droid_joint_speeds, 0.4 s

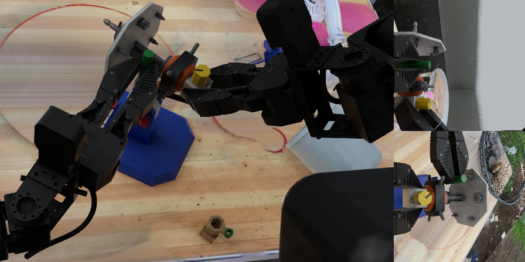R joints -51 -43 42 -128 -117 64 -56, 423 -10 228, 49 49 -72, 71 -70 0, 30. L joints 83 120 34 -125 50 -41 47, 442 71 245, 82 -57 0, -57 -82 -2, 13. Camera 4 201 850, 48 -26 -84, -16 -96 21

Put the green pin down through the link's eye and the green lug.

[0.00, 0.00, 0.00, 0.00, 0.00, 0.00, 0.00, 0.84, 0.01, 0.06, 0.04, 0.05, 0.06, -0.01, -0.01, 1.00]
